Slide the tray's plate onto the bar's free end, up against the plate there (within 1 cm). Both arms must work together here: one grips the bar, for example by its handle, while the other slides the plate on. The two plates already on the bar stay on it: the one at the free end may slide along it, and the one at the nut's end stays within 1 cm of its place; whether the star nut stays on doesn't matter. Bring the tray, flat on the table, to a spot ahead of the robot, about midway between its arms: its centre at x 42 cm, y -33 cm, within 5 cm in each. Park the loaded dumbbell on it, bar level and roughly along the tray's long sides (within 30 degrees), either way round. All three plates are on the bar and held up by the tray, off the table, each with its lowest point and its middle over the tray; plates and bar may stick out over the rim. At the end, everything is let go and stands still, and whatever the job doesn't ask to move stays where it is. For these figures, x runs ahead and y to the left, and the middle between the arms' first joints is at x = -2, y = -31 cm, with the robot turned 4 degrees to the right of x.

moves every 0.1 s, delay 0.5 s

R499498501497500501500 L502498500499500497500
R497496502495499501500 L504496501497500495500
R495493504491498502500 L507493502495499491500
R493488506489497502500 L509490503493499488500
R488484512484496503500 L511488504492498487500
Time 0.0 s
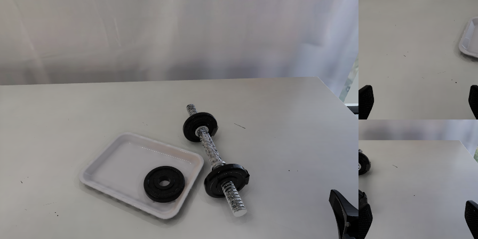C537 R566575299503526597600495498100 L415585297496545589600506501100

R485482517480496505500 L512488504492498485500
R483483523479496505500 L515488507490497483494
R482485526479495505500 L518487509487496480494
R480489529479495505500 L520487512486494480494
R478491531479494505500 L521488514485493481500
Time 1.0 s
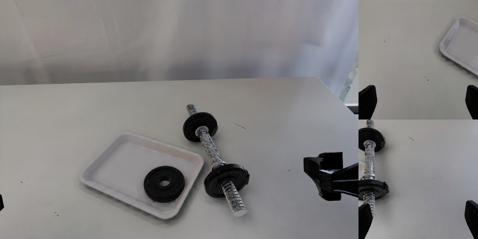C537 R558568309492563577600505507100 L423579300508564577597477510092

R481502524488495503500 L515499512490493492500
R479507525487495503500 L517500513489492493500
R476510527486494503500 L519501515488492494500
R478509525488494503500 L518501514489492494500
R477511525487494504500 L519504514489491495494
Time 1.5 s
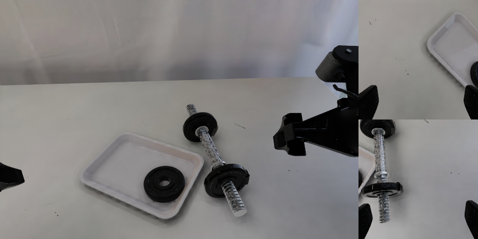C537 R550568321484579559599512511100 L429576306512575565589463525089

R475514525486493504500 L522507515488490496494
R477513523487493503500 L520507514489491496500
R475517522487493504500 L522509514489490497500
R474520522487492504500 L525511514488490498500
R475519520488493504500 L524511512489489498500
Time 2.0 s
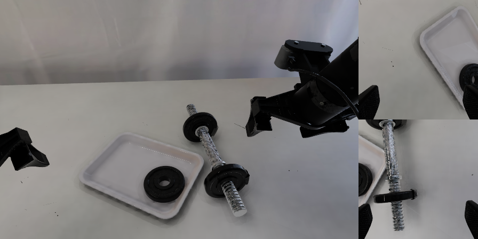C537 R542573332477589541597519514100 L436577312513583554582460541086

R474521518487492504500 L525515512489489499494
R473523518487492504500 L527518511489488500494
R475522516488492504500 L526518510490489501500
R484514508492495503500 L527520508490488502500
R491505503496497502500 L528523507490487503500
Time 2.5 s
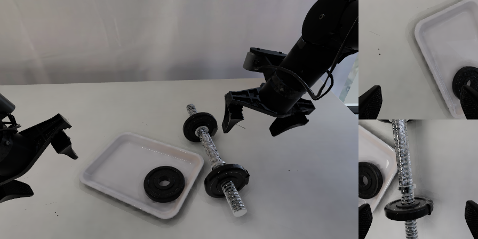C537 R533580342470593521595526517100 L446581318511590541573465558082

R496499501 L528523506491487503500
R497497501 L517515503494492502500
R497498501 L513513501496493503493
R497498501 L512513500496494503493
R498499500 L514513500496494503500
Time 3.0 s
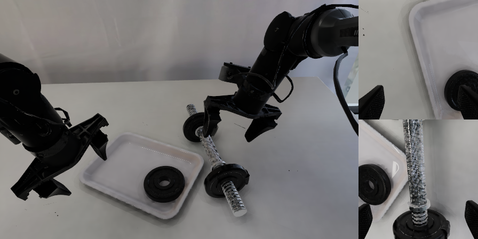C537 R525589348466594504592533519100 L456589323505596529563474574077

L512512500497495503500
L509509499497496503500
L507508499498497503500
L506507499498497502500
L506507499498497502500
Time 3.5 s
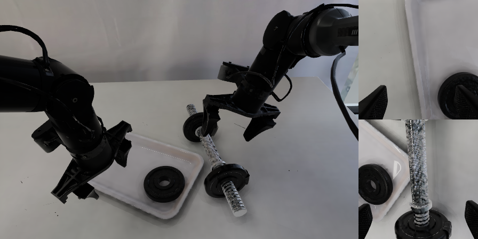C537 R524589348465594504592534519100 L464596325499597523554481582070

L506506499498497502500
L506505499498497502500
L504503498498498502500
L502502498
L500501498
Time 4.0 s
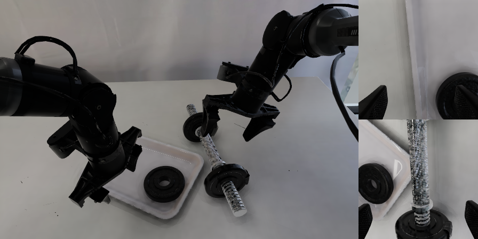C537 R524589348465593503592534520100 L468600325496598520550485586070

L500500498
hold
hold
hold
hold
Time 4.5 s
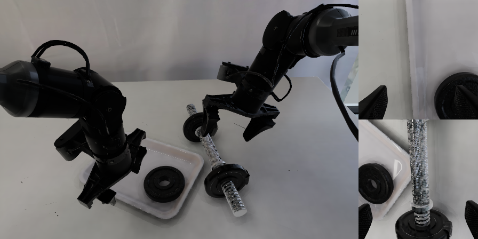C537 R524589348465593503592534520100 L470602325494598518547486587070

hold
hold
hold
R497508501500499500486 L501505500500501500492
R495516502500499500486 L502509500500501500492
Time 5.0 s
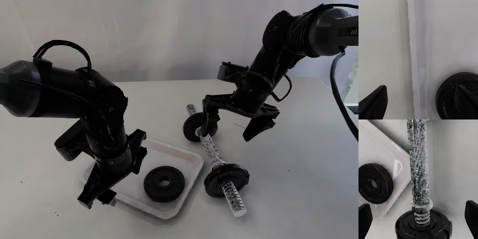C537 R524589348465593503592534520100 L470602325494598518547487587070

R491528503499498500469 L503516500500502500484
R489538503499498500475 L503520500501502500487
R492530503500499500488 L502516500501501499493
R491530503500500499490 L502516500501501499494
R489532503501500499491 L502516500500501499494
R493525503501500500495 L501513499
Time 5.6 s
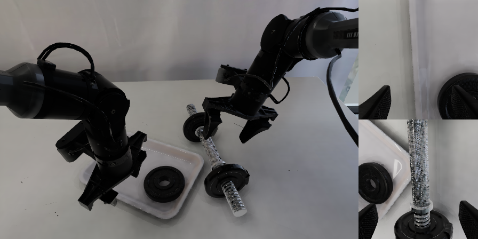C537 R523591348464593502592534521081 L470603324492598517548489587060

R493525502 L500513499
R493524502 L500512499
R494521502 L500511499
R497513501 L500512499
R500504500 L500514499
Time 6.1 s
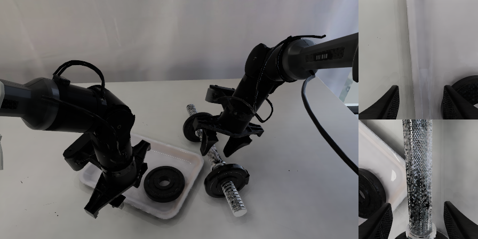C537 R519604349465594499591534523055 L470609324493598517549489586045

R502500501501501499489 L500511499
R503499501501501499489 L500507499
R503499501501501499460 L500504499
R503499501501501499460 L500503499
R503499501501501499469 L499503499
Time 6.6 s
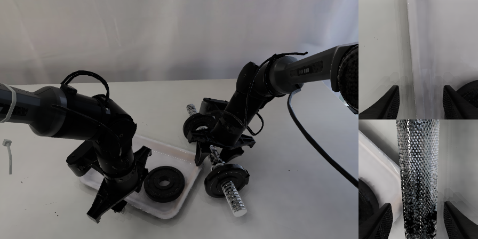C537 R516611349464593499591535523055 L471613324493598517549489586045

R501498501501501500476 L499502499
R501498500501500500476
R501499500501500500476
R501496500
R501494500
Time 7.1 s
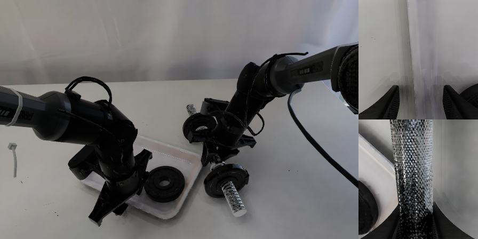C537 R516611349465594499591535522024 L471615324493598517549489586045

R501491500499500500490 L500500500500500500480
R501488500498500499490 L500499500500500500480
R501488501 L500499500500500500490
R500486501496501499490 L500500500500500500482
R499484501494501500490 L500500500500500500483
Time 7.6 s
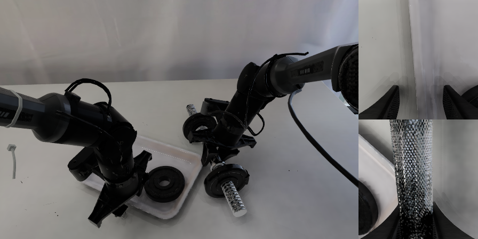C537 R516611349465594499591535522024 L470615324493598517549489586045

R499483501491501499490 L500499500500500500485
R499483500489501499490 L500500500500501500487
R500484501492502499490 L500500500500501500488
R499484501496503500490 L500500500500501500488
R499484502499504501490
